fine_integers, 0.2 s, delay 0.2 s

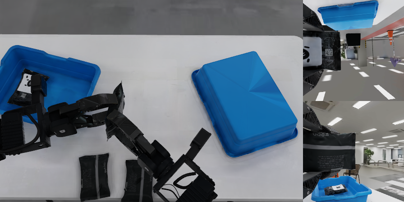R 399 84 228, 65 76 6, 6 3 -100, 83. L 435 74 228, 32 -95 1, -6 0 100, 75. Camera 129 -21 845, 46 2 -89, 5 -100 0
39881,8432,22812,-14540,5109,-5824,8346,43494,7412,22772,15495,2118,3041,7544

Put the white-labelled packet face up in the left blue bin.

40026,8083,22693,-14552,5160,-5901,8996,43595,7633,22760,15532,2118,3067,3416
